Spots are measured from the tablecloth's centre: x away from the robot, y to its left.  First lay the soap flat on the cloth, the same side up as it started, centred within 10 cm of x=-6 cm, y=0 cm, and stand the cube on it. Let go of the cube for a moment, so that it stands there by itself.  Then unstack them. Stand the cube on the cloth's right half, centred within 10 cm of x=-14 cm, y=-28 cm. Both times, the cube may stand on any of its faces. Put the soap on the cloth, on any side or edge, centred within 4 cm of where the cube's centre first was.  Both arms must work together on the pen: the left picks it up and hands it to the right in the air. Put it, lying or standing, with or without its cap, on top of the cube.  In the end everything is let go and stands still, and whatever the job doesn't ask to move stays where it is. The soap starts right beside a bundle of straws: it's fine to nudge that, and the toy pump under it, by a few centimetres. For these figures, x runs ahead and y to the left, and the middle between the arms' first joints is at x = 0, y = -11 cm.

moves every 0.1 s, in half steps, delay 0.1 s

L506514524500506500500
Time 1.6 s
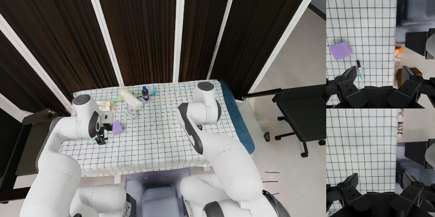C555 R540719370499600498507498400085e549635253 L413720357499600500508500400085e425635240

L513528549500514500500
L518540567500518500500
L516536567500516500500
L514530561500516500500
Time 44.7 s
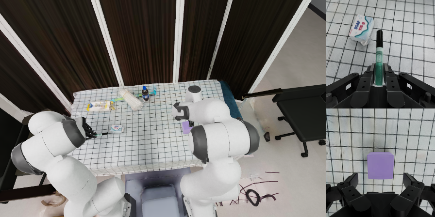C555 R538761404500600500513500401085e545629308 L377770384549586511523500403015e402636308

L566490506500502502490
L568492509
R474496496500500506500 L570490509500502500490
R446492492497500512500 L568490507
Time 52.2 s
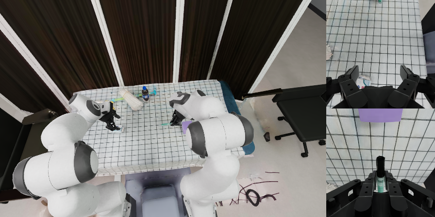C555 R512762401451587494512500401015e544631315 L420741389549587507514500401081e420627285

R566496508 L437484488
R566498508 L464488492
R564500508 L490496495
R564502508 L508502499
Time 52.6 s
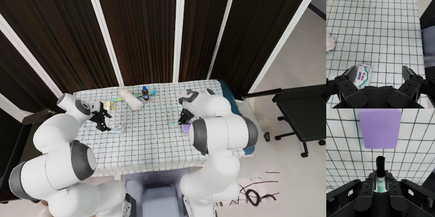C555 R524762402451587494512500401015e547631315 L411739388549587507514500401085e419627285

R564502508 L504502498
R538500505
R530508504
R526516504
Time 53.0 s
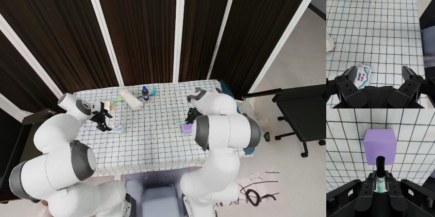C555 R535762404451587494512500401015e549632317 L412739388549587507514500401085e419627285

R538520505
R526522504
R506520500
R498520502
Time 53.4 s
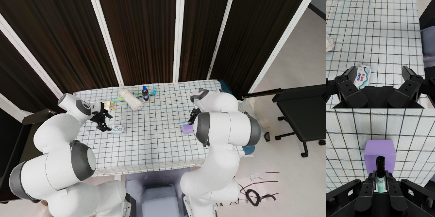C555 R540767404451587493513500401015e551634321 L412739388549587507514500401085e419627285

R500518502
R502514502
R502512502
R502514502
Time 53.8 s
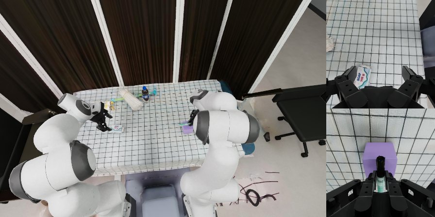C555 R541770404451587493513499401015e551635323 L412739388549587507514500401085e419627285

R500512502
R500506502
R498502502
hold
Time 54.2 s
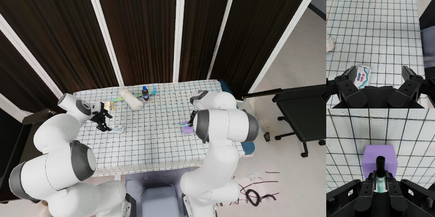C555 R541772404451587493513500401015e551636325 L412739388549587507514500401085e419627285

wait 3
R500500500500500502530
R500498500500500500530
R502498500500500500529
R502496500500500500521
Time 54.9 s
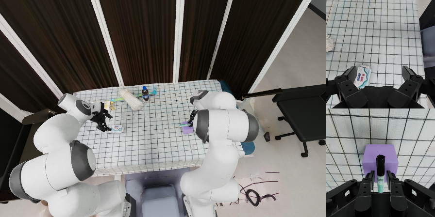C555 R541772404451587494513500401028e551635324 L412739388549587507514500401085e419627285

R516472503500500500526
R530448504500500500517
R538430503500500500524
R536434500498498500515
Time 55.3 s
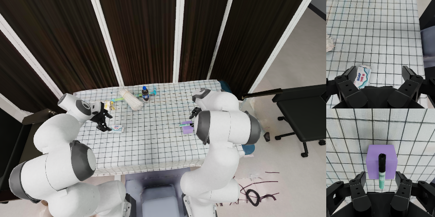C555 R545763406451587495512501401058e552634321 L412739388549587507514500401085e419627285

R532442500498498500526
R534442502498500500519
R522462499498500500510
R506488496
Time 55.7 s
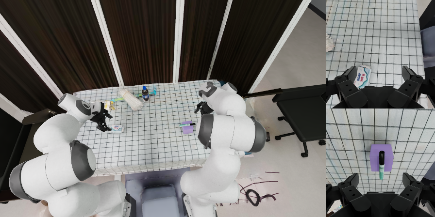C555 R551754406451587494513501401084e553632316 L412739388549587507514500401085e419627285

R496506498
hold
R502498500
R502496498
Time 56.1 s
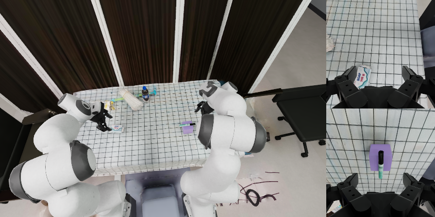C555 R551754406451587493513500401085e553632315 L412739388549587507514500401085e419627285

R502496498
hold
hold
hold
hold
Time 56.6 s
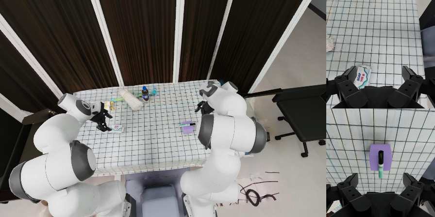C555 R551753406451587493513500401085e553632315 L412739388549587507514500401085e419627285

hold
hold
hold
hold
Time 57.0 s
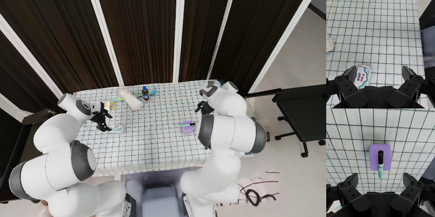C555 R551753406451587493513500401085e553632315 L412739388549587507514500401085e419627285

hold
hold
hold
hold
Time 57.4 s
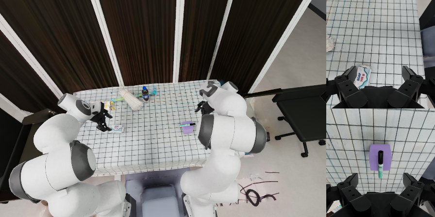C555 R551753406451587493513500401085e553632315 L412739388549587507514500401085e419627285

hold
hold
hold
hold
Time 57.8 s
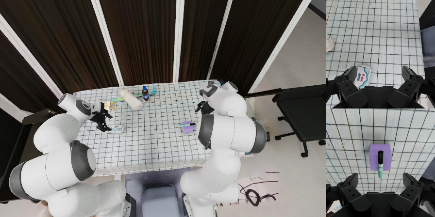C555 R551753406451587493513500401085e553632315 L412739388549587507514500401085e419627285

done
